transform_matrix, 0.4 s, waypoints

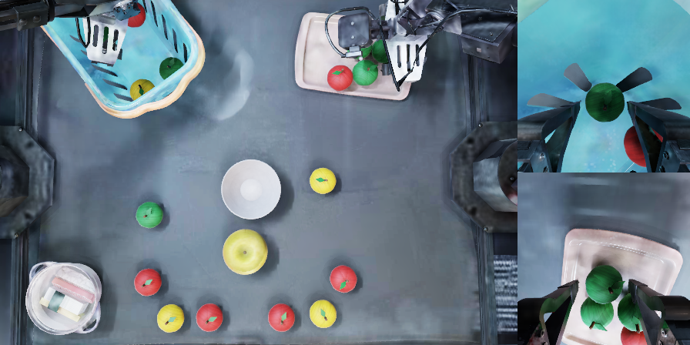R 238 -246 34, 15 4 -99, -99 -5 -15, 61. L 267 268 34, 10 45 -89, 99 -10 6, 54. Camera -34 -9 719, 7 0 -100, -1 -100 0
right matrix: 0.052 -0.988 0.147 0.238 -0.998 -0.046 0.043 -0.246 -0.036 -0.149 -0.988 0.034; gripper: 0.061
left matrix: 0.062 0.993 0.098 0.267 0.889 -0.100 0.447 0.268 0.453 0.060 -0.889 0.034; gripper: 0.054

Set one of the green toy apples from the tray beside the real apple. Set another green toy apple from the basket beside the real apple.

right matrix: 0.052 -0.988 0.147 0.237 -0.998 -0.045 0.050 -0.248 -0.042 -0.150 -0.988 0.029; gripper: 0.030
left matrix: 0.048 0.994 0.095 0.269 0.883 -0.087 0.461 0.275 0.467 0.062 -0.882 0.029; gripper: 0.030
